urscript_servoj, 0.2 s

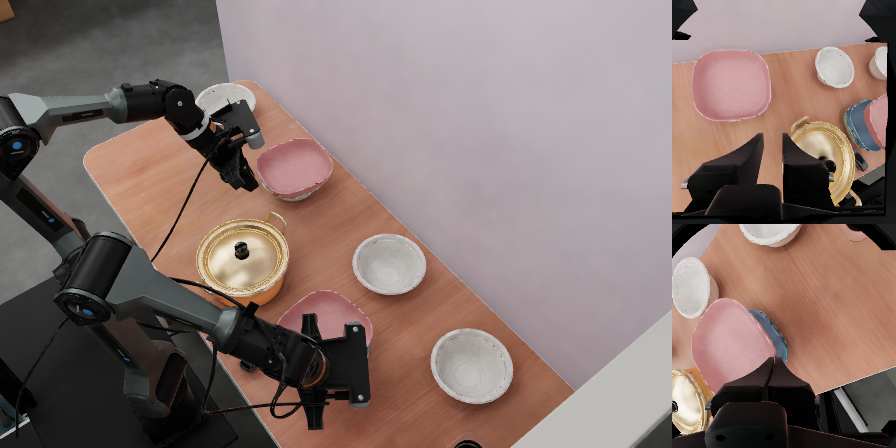R joints -50 81 -44 26 55 -28, 213 -283 97, 32 17 -93, -51 -80 -32, 3. L joints -3 80 -54 -21 49 24, 318 94 148, 39 -28 -88, -27 -94 18, 24. Camera -38 -667 1086, 36 49 -79, 81 -59 0
servoj([-0.8792, 1.4142, -0.7679, 0.4460, 0.9608, -0.4938]) # right
rq_move(249) # right
servoj([-0.0493, 1.3962, -0.9372, -0.3696, 0.8493, 0.4272]) # left
rq_move(193) # left

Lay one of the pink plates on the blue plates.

servoj([-0.8806, 1.4229, -0.7675, 0.4457, 0.9681, -0.4906]) # right
rq_move(255) # right
servoj([0.0434, 1.4521, -0.9510, -0.4098, 0.8159, 0.3251]) # left
rq_move(192) # left
